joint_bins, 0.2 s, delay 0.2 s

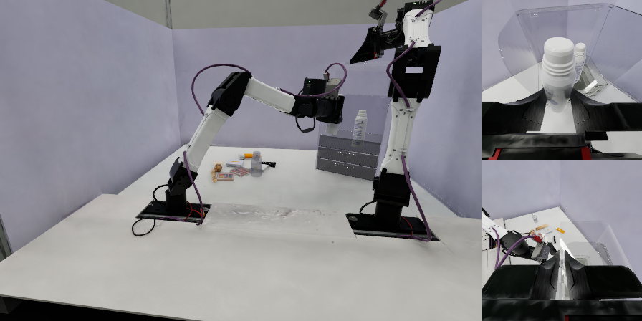R joints -18 102 139 -80 -77 -46, 350 -253 459, 48 86 -17, 88 -47 7, 9. L joints -60 123 101 18 -21 1, 378 -219 246, 78 -62 -7, -63 -78 -4, 44. Camera -674 9 403, 94 13 -32, 14 -99 0

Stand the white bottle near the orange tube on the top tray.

128 132 135 120 124 122 0 128 129 129 127 128 129 86
